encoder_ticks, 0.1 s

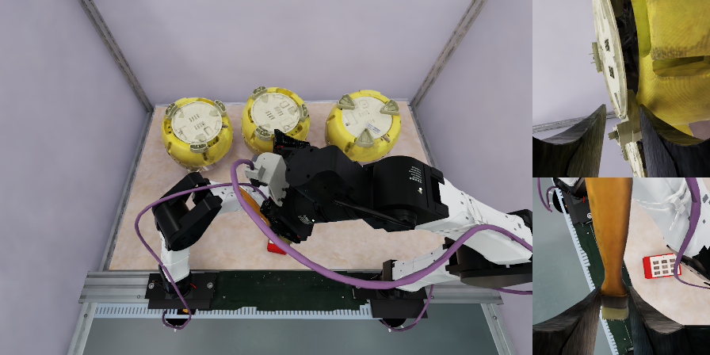R joints 78 83 109 -69 1 10, 67 22 366, 17 72 -67, 93 -33 -13, 24. L joints -56 111 67 33 -55 88, 403 7 214, 99 0 -12, -12 13 -98, 30. Camera -109 19 852, 50 3 -87, 1 -100 -4
2941,2989,3284,1266,2065,2166,24,1416,3310,2811,2420,1428,3050,30

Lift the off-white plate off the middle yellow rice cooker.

2941,2989,3284,1266,2065,2166,0,1425,3323,2830,2416,1435,3069,30
